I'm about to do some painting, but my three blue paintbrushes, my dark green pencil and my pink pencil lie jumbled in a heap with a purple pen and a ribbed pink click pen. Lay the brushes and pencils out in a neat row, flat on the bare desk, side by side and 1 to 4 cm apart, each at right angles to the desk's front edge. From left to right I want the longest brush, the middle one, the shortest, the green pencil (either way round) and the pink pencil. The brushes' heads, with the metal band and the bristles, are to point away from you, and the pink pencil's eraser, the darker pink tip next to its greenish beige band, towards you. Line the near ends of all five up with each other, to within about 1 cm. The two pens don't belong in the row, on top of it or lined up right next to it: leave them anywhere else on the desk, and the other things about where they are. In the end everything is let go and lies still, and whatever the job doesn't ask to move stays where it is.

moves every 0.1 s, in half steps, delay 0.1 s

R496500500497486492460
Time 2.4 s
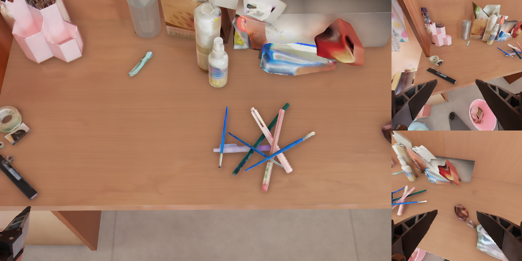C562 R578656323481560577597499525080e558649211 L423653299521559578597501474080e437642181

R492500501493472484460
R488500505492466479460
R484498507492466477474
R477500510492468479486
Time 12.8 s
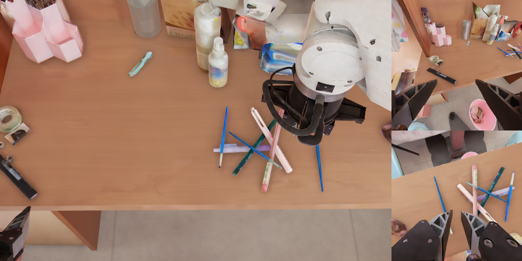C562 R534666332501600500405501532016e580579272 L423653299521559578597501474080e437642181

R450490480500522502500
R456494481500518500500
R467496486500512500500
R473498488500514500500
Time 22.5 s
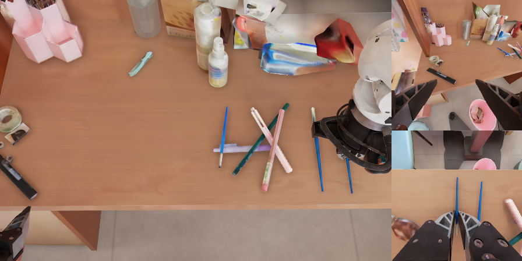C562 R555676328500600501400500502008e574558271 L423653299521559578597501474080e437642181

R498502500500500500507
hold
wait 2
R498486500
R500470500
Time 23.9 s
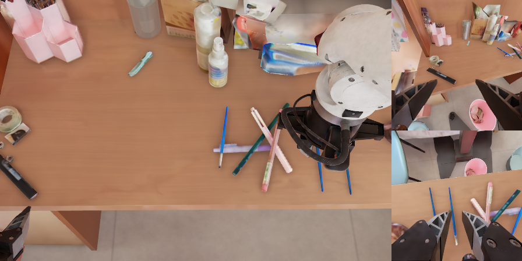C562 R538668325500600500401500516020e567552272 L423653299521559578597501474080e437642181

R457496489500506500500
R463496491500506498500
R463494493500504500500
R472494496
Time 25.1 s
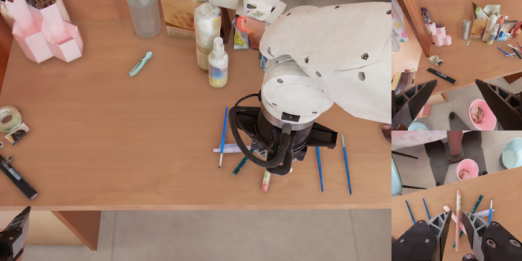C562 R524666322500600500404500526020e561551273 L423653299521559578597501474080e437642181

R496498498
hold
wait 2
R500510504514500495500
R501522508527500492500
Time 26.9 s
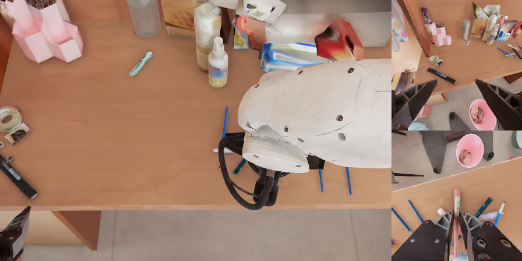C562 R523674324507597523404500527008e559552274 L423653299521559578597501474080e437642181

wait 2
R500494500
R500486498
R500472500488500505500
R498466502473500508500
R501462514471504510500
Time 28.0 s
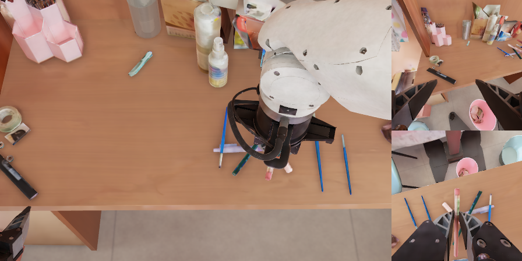C562 R524666324501600500404501527008e562553273 L423653299521559578597501474080e437642181

hold
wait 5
R514502499500494500500
R530504500500490500500
R556506498500492500500
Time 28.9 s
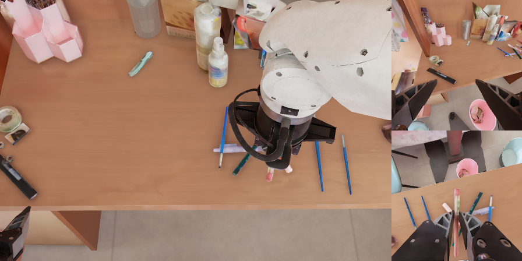C562 R526667324500600499403500523008e563553273 L423653299521559578597501474080e437642181

R570504499500492500500
R562502499
R560502502500496500500e551508486
R568504501500492502500e557512484
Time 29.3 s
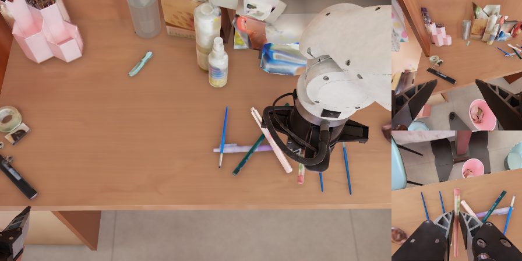C562 R538667324501600500401501517008e571553271 L423653299521559578597501474080e437642181

R560508498500496502500
R562510495500496500500
R566508495500492500500
R562506497
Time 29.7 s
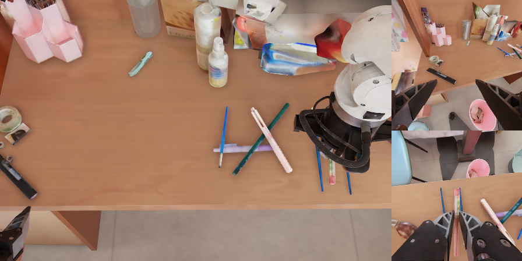C562 R551669324501600500401501511008e579555268 L423653299521559578597501474080e437642181

R558506500500496502500
R558506500500494502500e541516483
R558508500500496500500e539518483
R536506497
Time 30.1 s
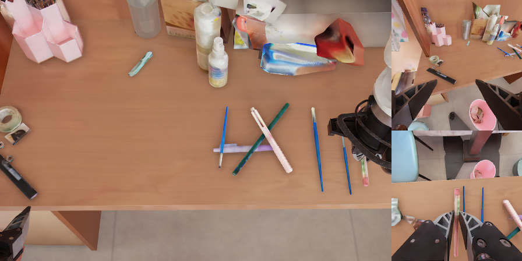C562 R562670324500600499400500507008e585557265 L423653299521559578597501474080e437642181

R528508498500496500500
R526510500500492500500
R522512498
R510514499
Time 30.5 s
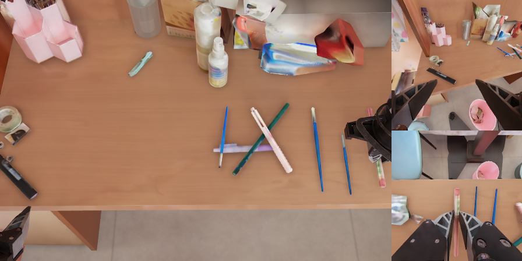C562 R567672324500600499400500503008e588559264 L423653299521559578597501474080e437642181

R504516500
R502514500
R500512500
R500508500
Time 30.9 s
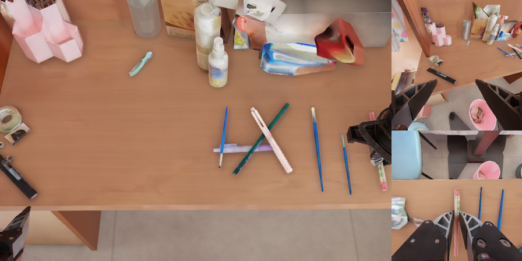C562 R568675323500600499400500503008e588561265 L423653299521559578597501474080e437642181

R500510500e488496507
R500510502e487496509
R500504502
R500502502500498500513
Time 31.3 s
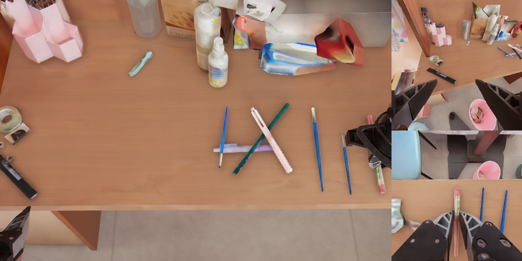C562 R567676323500600499400500503008e587561266 L423653299521559578597501474080e437642181

R502504500500498500513
R502502500500500500508
hold
hold
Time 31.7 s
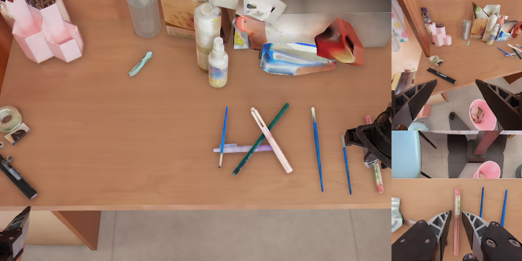C562 R567677323500600499400500503020e587560266 L423653299521559578597501474080e437642181

hold
R502486500
R502470500
R482466503502488500505
R464472507502476500505
R440480508500476500500
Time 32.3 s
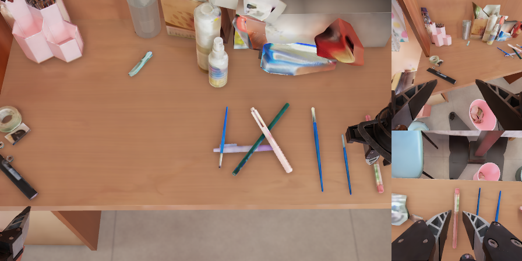C562 R563671324500600499400500493024e585558266 L423653299521559578597501474080e437642181

R428486509500480500500
R424488508500480500500
R426492505500480500500
R424492508500480500500
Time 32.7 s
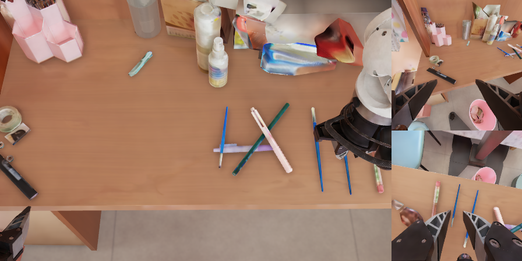C562 R550669325500600500402500481024e579557269 L423653299521559578597501474080e437642181

R426492507500480500500
R434494507500480500500
R444496504500484500500
R454496503500488500500e459490511
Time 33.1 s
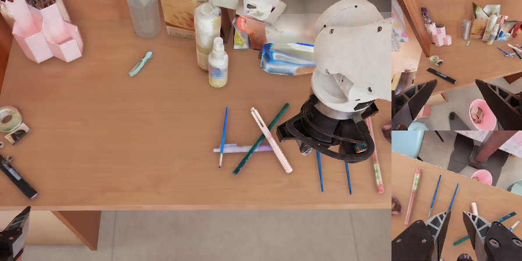C562 R536668327500600499405500468024e571557272 L423653299521559578597501474080e437642181

R462496503500490500500e461488509
R471494508502492498500
R474494506502494500500
R478496502500492500500
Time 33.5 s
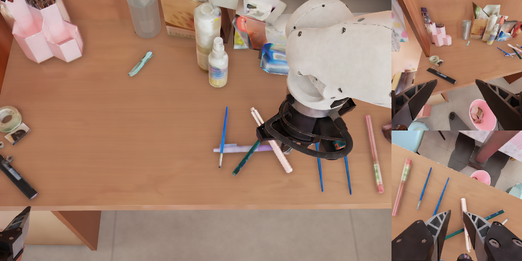C562 R531667328501600500407500464024e566556273 L423653299521559578597501474080e437642181

R482496501500490500500
R486498501500490500500e478490502
R488498501500492500500e476486502
R490492507502492500500
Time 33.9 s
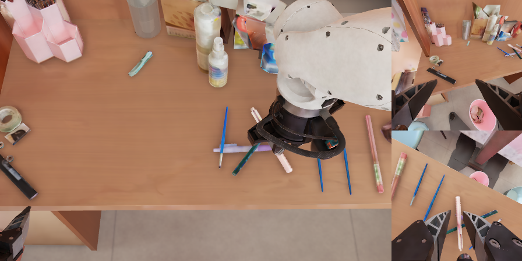C562 R528667327500600499410500457024e563555274 L423653299521559578597501474080e437642181

R488492507502492500500
R490494503500492500500
R492496501e482490499
Re484490499
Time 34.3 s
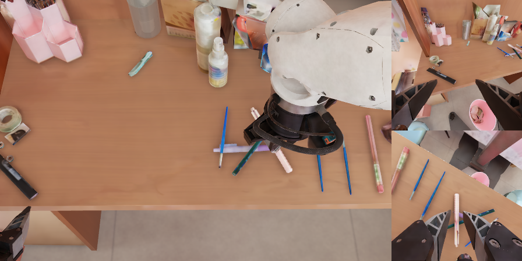C562 R527667327500600499411499454024e561555274 L423653299521559578597501474080e437642181

R500496504
R498496504
R498496502
hold
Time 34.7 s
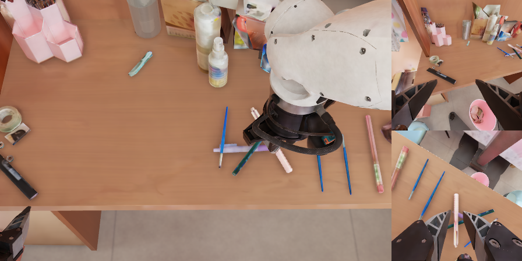C562 R527667328500600499412500453024e560554274 L423653299521559578597501474080e437642181

hold
hold
hold
R500512500510500505500
R498524502519500509500
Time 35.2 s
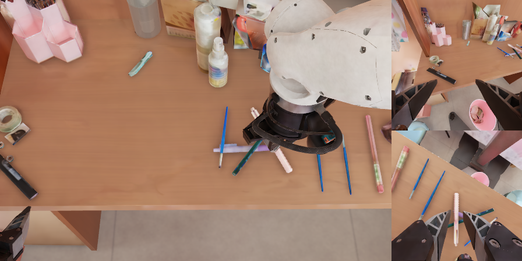C562 R525667329498600504412500453024e561554274 L423653299521559578597501474080e437642181

R506530498519500511500
R504528500521500510500
R506526500510502505500
R502524498
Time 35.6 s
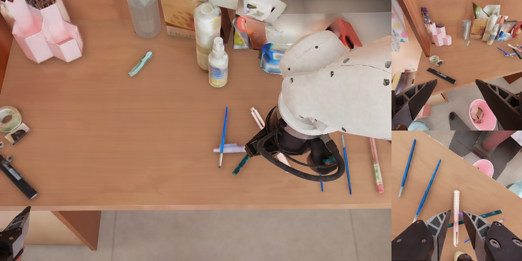C562 R526673329492598516412500453024e566554273 L423653299521559578597501474080e437642181

R500518502
R500512500
R500506500
hold
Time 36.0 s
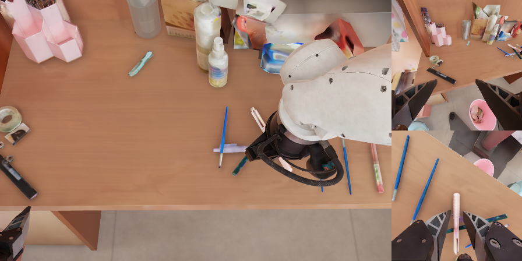C562 R526675329492598516411500454024e566556274 L423653299521559578597501474080e437642181

R500502500500500500483
R500502500500500500483
R500502500500500500493
hold
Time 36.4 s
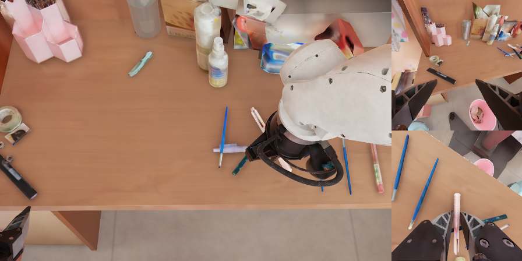C562 R526675329492598516411500454011e566556274 L423653299521559578597501474080e437642181

hold
hold
R500494498
R500486498
R500474500492500495500
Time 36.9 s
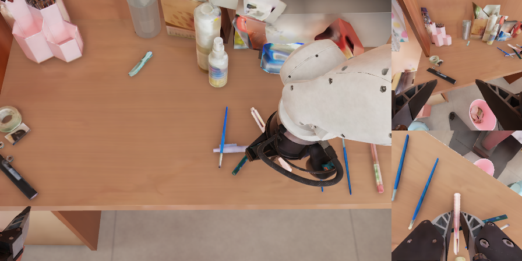C562 R526674329492598516412500453011e565555274 L423653299521559578597501474080e437642181

R500464504483500491500
R493462511481500491500
R495468510481500489500
R495482508490500495500
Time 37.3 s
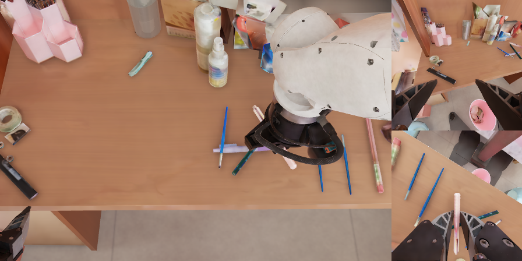C562 R527668329500600501411500454011e561555274 L423653299521559578597501474080e437642181

R492494505
hold
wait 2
R484498501500508500500
R468498500500516500500
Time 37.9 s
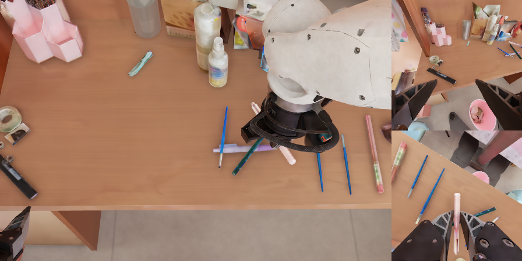C562 R525667329500600499410499456011e557555275 L423653299521559578597501474080e437642181

R448500502502514498500
R436500501502514498500
R444502498500510500500
R444504500500508500500
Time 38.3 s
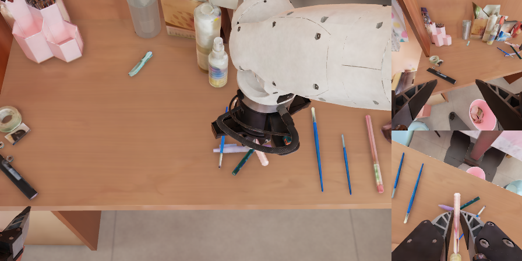C562 R514667329500600500406500466011e549556276 L423653299521559578597501474080e437642181

R436504501500512500500
R444504498500510500500
R442506498500508498500
R442506500502510498500
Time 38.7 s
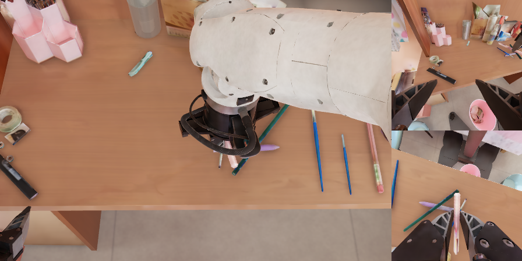C562 R503668329500600499403500475011e541558276 L423653299521559578597501474080e437642181

R444508498502508500500
R468506498
R478512500500508500500
R480518499500512500500e496528506
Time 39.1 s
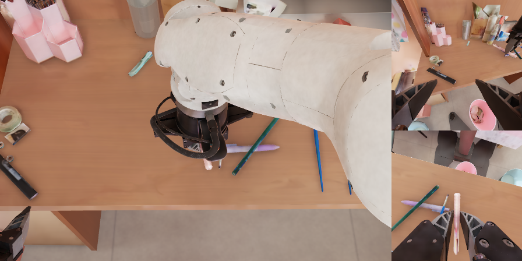C562 R494670329500600500402500482011e535562276 L423653299521559578597501474080e437642181

R480520497500510500500e498532506
R490514497498508500500
R500512500
R498514502
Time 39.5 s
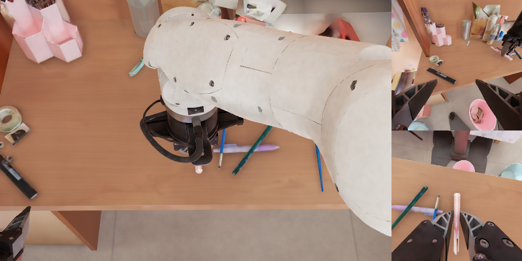C562 R492672329500600500401500486011e534565277 L423653299521559578597501474080e437642181

R500516500
R502514500
R502508502e512512505
R502508502e512514505
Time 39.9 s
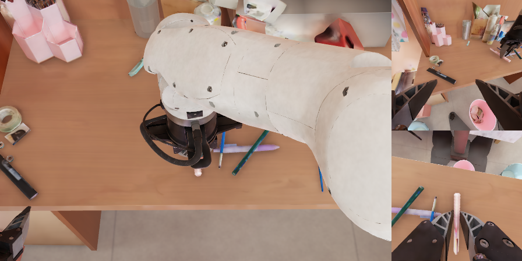C562 R492675329501600500401501485011e534568277 L423653299521559578597501474080e437642181

R502512500
R504508502
R502504502500500500511
R500502502500500500511
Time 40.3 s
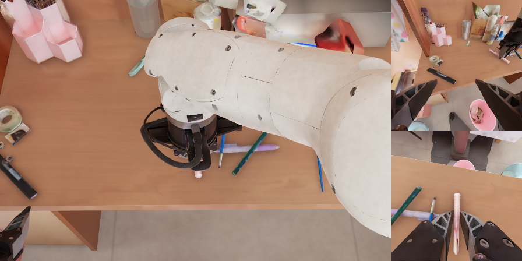C562 R492676329501600499401501486014e535569277 L423653299521559578597501474080e437642181

R500502502500500500507
hold
hold
hold
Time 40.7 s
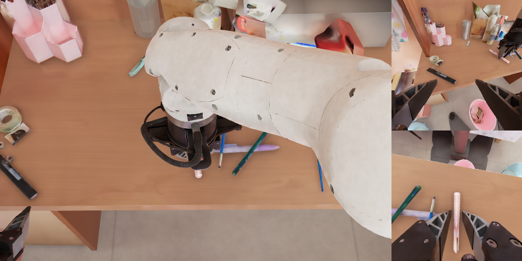C562 R492677329500600499401500486021e535569277 L423653299521559578597501474080e437642181

R502484500
R502468500
R513458507502514502500
R527456512502530502500
R551470518500534500500
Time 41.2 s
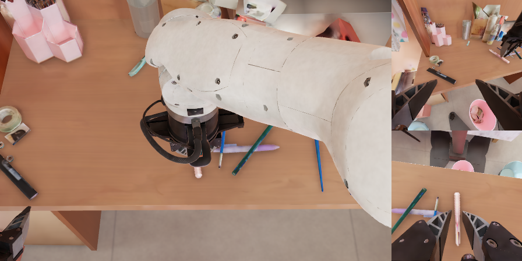C562 R494671329500600499400500496021e538566277 L423653299521559578597501474080e437642181

R566482525502532500500e552494504
R551492518502522500500e542500505
R549496514498522502500
R557496516498528500500
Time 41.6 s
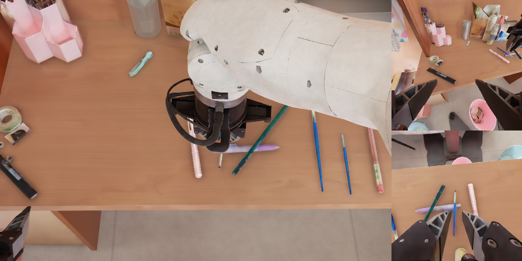C562 R504668332500600499401500515021e546563278 L423653299521559578597501474080e437642181

R551496516500522500500
R543496513502520500500
R541496513502522500500
R541496513500518500500e530506500
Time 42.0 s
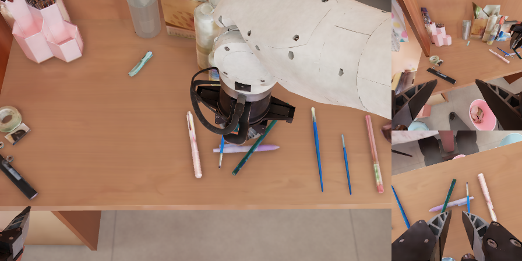C562 R514668335500600500405500531021e551563278 L423653299521559578597501474080e437642181

R531496510500514500500e526508500
R525498508500516500500
R521500507500516500500
R517498507500514502500
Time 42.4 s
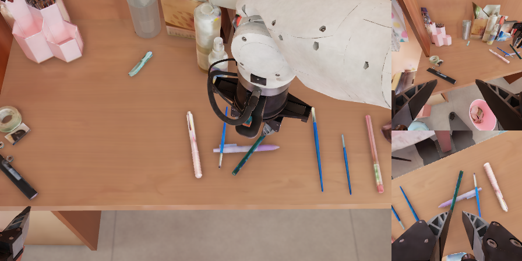C562 R519668337500600500409500541021e555564278 L423653299521559578597501474080e437642181

R516498505500512500500
R514498505500512500500
R510500503500510500500
R512500503500516500500
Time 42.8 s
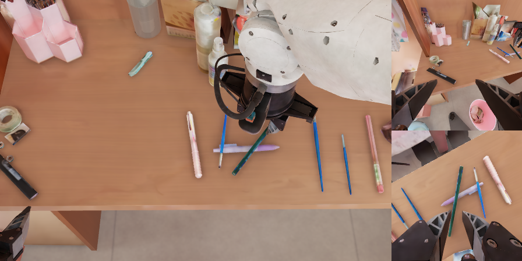C562 R521668337500600500412500547021e556564278 L423653299521559578597501474080e437642181

R512500503500522500500
R512500503500522500500
R506500502500512500500
hold
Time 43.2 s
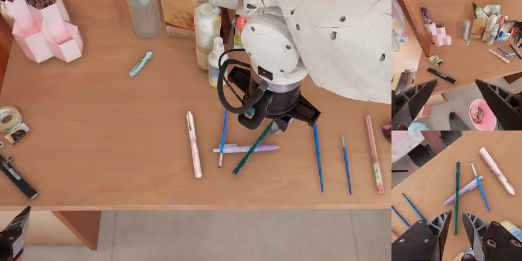C562 R523668338501600500419501558021e557565278 L423653299521559578597501474080e437642181

hold
hold
R500518500490502507500
R498538500481502513500
R500542498489500509500
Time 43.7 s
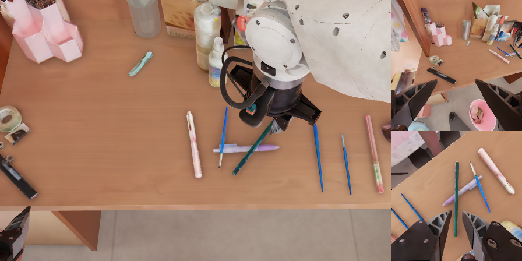C562 R523672338495600493419500559021e556569278 L423653299521559578597501474080e437642181

R498534494
R498518494
R500510498
R500504500
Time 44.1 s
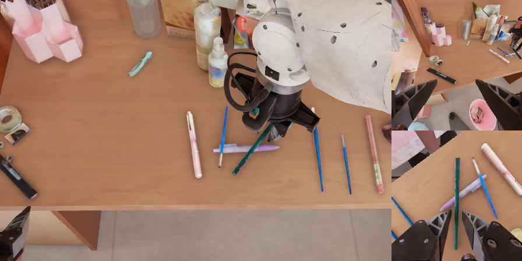C562 R522675337494600492419500559021e555573279 L423653299521559578597501474080e437642181

hold
R500500500500500500485
R502500500500500500485
R502500500500500500494
